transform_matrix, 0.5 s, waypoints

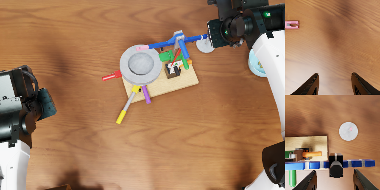R 444 -159 242, 45 13 -88, 28 -96 0, 38. L 262 307 197, 50 11 -86, 34 -94 8, 35. Camera 35 35 898, 33 1 -94, 1 -100 0
right matrix: 0.848 0.275 0.453 0.444 0.245 -0.961 0.126 -0.159 0.470 0.004 -0.883 0.242; gripper: 0.038
left matrix: 0.797 0.342 0.499 0.262 0.332 -0.937 0.113 0.307 0.505 0.076 -0.860 0.197; gripper: 0.035

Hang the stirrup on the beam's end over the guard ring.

right matrix: 0.835 0.170 0.524 0.375 0.153 -0.985 0.077 -0.197 0.529 0.016 -0.848 0.274
left matrix: 0.261 0.937 0.233 0.300 0.958 -0.281 0.056 0.415 0.118 0.208 -0.971 0.147; gripper: 0.046
